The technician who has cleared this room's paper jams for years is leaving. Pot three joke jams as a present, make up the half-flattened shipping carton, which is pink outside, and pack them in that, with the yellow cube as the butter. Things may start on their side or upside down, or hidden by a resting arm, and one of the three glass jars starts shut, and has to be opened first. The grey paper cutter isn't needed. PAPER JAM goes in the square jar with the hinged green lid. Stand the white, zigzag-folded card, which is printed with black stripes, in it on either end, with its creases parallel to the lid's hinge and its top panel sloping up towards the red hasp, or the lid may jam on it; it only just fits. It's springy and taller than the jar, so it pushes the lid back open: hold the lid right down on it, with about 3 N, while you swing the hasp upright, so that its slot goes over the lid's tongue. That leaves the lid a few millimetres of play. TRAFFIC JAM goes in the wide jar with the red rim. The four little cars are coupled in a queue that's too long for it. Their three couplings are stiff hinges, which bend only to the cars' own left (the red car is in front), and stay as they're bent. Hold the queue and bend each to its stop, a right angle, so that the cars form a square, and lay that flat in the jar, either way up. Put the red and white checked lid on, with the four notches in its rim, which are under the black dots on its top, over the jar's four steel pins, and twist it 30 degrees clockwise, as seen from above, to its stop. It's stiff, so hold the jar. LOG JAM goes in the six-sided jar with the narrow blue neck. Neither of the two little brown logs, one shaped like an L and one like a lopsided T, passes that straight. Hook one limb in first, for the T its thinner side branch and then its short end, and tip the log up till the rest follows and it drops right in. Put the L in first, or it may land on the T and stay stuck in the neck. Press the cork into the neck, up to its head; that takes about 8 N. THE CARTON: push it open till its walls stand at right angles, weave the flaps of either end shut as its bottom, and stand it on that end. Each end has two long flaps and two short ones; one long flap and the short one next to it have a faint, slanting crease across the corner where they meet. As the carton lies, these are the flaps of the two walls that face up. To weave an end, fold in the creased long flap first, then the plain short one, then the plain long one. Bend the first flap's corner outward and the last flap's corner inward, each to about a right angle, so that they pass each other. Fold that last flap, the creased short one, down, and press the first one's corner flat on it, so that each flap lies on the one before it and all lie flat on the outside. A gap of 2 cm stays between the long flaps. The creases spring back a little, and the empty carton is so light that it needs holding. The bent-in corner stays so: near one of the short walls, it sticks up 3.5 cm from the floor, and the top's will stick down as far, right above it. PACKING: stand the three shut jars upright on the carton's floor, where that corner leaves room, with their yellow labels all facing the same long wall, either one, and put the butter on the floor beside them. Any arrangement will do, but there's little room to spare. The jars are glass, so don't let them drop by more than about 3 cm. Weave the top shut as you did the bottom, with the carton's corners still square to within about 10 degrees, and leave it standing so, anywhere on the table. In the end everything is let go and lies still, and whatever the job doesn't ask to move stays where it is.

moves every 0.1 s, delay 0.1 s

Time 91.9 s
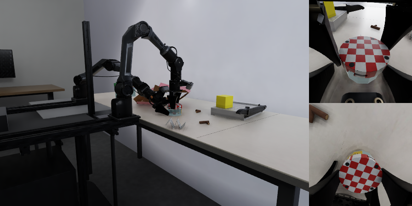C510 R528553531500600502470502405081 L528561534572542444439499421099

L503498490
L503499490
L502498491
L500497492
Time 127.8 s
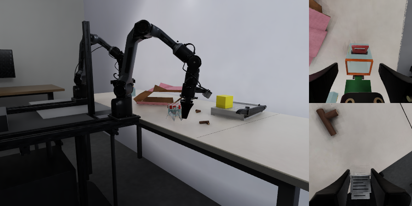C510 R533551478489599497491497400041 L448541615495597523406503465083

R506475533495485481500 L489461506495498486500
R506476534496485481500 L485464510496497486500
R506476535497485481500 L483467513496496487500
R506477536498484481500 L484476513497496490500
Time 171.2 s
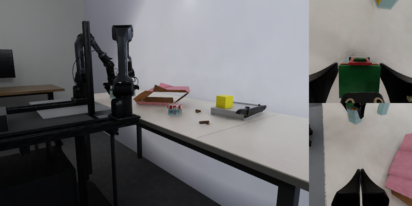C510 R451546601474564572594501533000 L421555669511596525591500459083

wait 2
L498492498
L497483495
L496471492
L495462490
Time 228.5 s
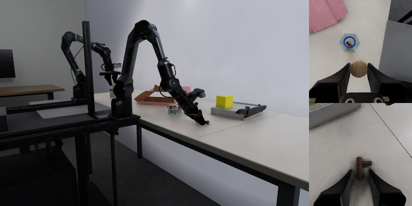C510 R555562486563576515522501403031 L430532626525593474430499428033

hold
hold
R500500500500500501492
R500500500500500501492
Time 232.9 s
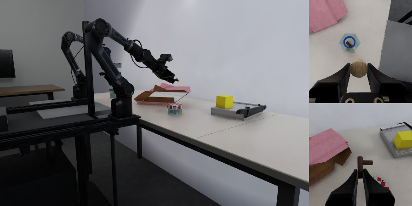C510 R526519548562558554558513420011 L430532626525593474430499428033

R491492528503495505490
R491494528502495506490
R490494533502494508490
R487493541503493509490
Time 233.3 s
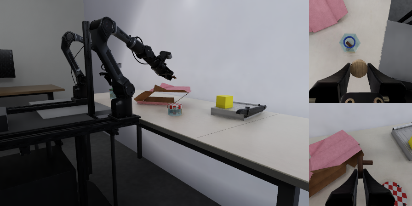C510 R523516558554560559562519424011 L430532626525593474430499428033

R490495529503495507490
R488497529502495507490
R486498533501495509490
R483497540502494511490
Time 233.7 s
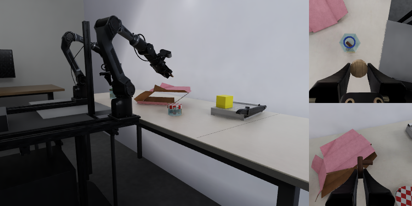C510 R519514569545562564564527428011 L430532626525593474430499428033

R487498529502496509490
R484501528502495510490
R479503532501493511490
R476503537500492512490
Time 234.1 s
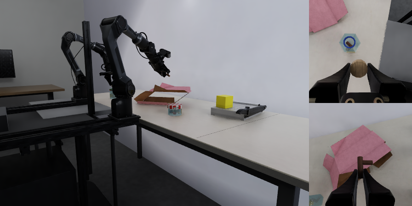C510 R514514579535566567564536432011 L430532626525593474430499428033

R481503527500494509490
R478505525500494510490
R473507526500493511490
R469507530500492513490
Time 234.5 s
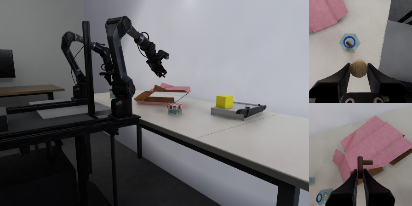C510 R508515589523569569564543436011 L430532626525593474430499428033

R464509529500491515490
R461510527499491515490
R462510523499491514490
R461510521499491515490
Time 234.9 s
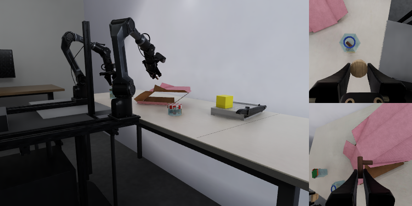C510 R496518597505572569561553441011 L430532626525593474430499428033

R459511520498491515490
R461510517499492514490
R459510516499492515490
R457509516499491515490
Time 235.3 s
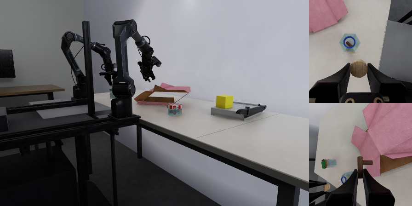C510 R484522603488572568556561445011 L430532626525593474430499428033

R460508515499491514490
R459508514498491515490
R457508514498491516490
R460507512499492515490
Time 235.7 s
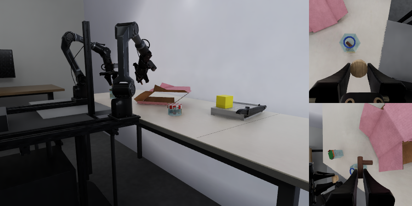C510 R472525608470571564550569447011 L430532626525593474430499428033

R458507512499492515490
R456506513500491516490
R459505512500492515490
R458505513500491515490
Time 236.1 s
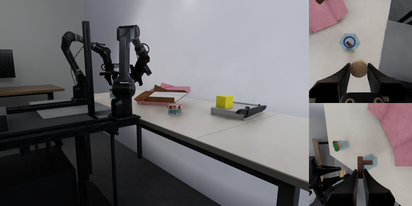C510 R459528612454565561542576450011 L430532626525593474430499428033

R460504513500492515490
R463503512500493514490
R472501508501495511490
R477501508501496509490
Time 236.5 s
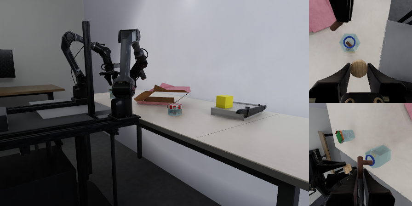C510 R448530615442559556534580451011 L430532626525593474430499428033

R479501507501496507490
R481501507501496507490
R483501506501496506490
R485500505502496506490
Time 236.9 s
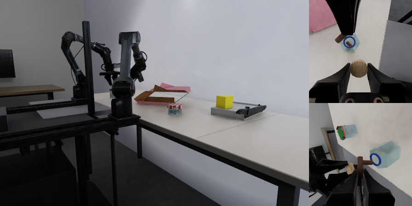C510 R444532618437555555530582452011 L430532626525593474430499428033

R487499503502497505490
R490501502501498503490
R492503501
R494505500
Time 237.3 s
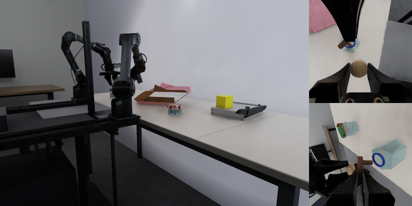C510 R442533619435553554528583452011 L430532626525593474430499428033

R495503500
R496502500
R495501499
R495500499
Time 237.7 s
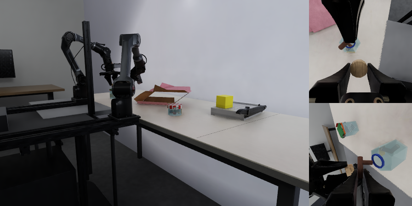C510 R442534619435553555528584453011 L430532626525593474430499428033

R496500499
R496500499
R496500499
R495500499
R495500499
R496500499
R496500499
R496500499
R496500499
R496500499
R494501498501499502490
R492502497502499503490
R492503496502499503490
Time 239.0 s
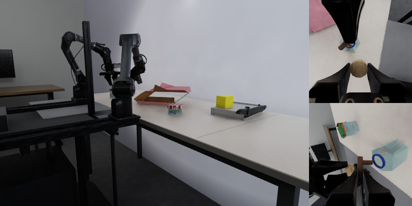C510 R441533619434551555527585454011 L430532626525593474430499428033

R494503496502500503490
R497502497
R499501498501501501490
R500502499
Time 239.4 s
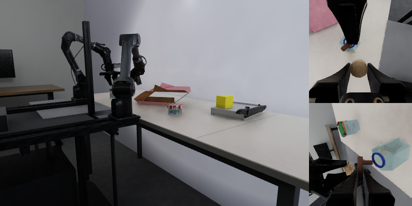C510 R440534619434549556525586455011 L430532626525593474430499428033

R499504498
R500505499
R501506499
R501507499
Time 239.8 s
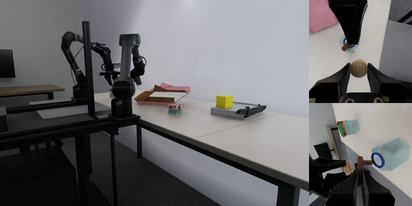C510 R440535618434549556526586456011 L430532626525593474430499428033

R501508499
R502507498
R503507497
R503506496
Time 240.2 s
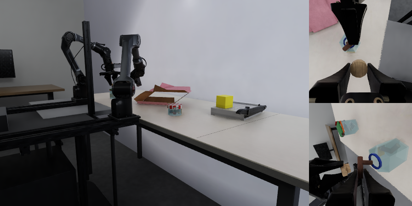C510 R440537618433549556526586456011 L430532626525593474430499428033

R503506496
R502506495
R502506495
R502506496
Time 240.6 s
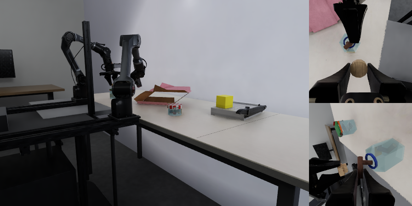C510 R441538617434549556526586456011 L430532626525593474430499428033

R502506496
R502506496
R502506495
R502505496498501501490
